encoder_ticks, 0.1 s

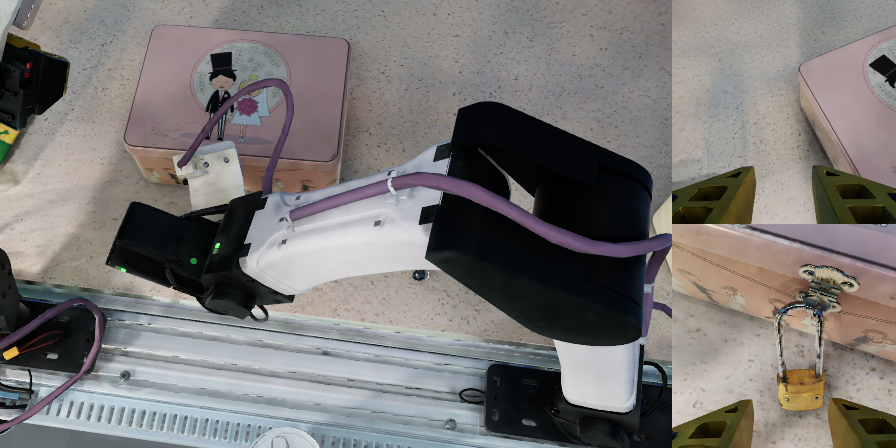R joints 83 112 66 -21 38 52, 153 90 46, 64 22 -74, 38 -93 4, 37. L joints 6 38 33 -35 18 19, 245 280 177, 75 -22 -63, -34 -94 -7, 28. Camera -135 -67 712, 41 5 -91, 13 -99 0
2992,3322,2794,1808,2477,2645,37,2117,2485,2419,1652,2251,2268,28

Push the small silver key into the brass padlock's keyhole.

2975,3363,2798,1830,2474,2615,38,2117,2485,2419,1652,2251,2268,28
